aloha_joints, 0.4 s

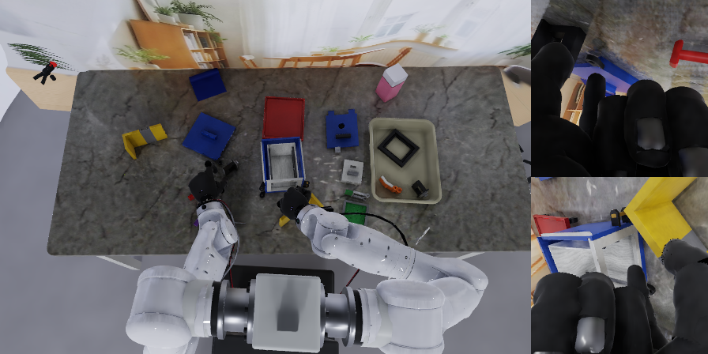R joints -71 -46 25 -127 -97 -10 47, 322 -51 117, 17 -20 -96, -75 -66 0, 27, tips -12 -125 212, -2 -154 200, -25 -123 111, 3 -113 108, 6 -116 93. L joints 108 -81 -77 -94 56 29 22, 429 209 44, 67 -55 -50, 66 75 7, 24, tips 16 138 197, 27 168 188, -4 137 98, 19 125 96, 23 129 78. Camera -14 32 1277, 34 2 -94, 4 -100 0
[1.888, -1.420, -1.338, -1.648, 0.971, 0.507, 0.378, 0.25, 0.016, 0.138, 0.197, 0.027, 0.168, 0.188, -0.004, 0.137, 0.098, 0.019, 0.125, 0.096, 0.023, 0.129, 0.078, -1.235, -0.806, 0.434, -2.225, -1.687, -0.181, 0.827, 0.28, -0.012, -0.125, 0.212, -0.002, -0.154, 0.200, -0.025, -0.123, 0.111, 0.003, -0.113, 0.108, 0.006, -0.116, 0.093]

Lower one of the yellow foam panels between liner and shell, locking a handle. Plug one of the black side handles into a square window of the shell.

[1.867, -1.431, -1.334, -1.614, 0.971, 0.500, 0.389, 0.19, 0.017, 0.138, 0.196, 0.028, 0.167, 0.187, -0.004, 0.137, 0.098, 0.019, 0.125, 0.096, 0.023, 0.129, 0.078, -1.240, -0.808, 0.429, -2.202, -1.699, -0.175, 0.802, 0.16, -0.009, -0.129, 0.210, 0.000, -0.150, 0.197, -0.025, -0.123, 0.111, 0.003, -0.113, 0.108, 0.006, -0.116, 0.093]
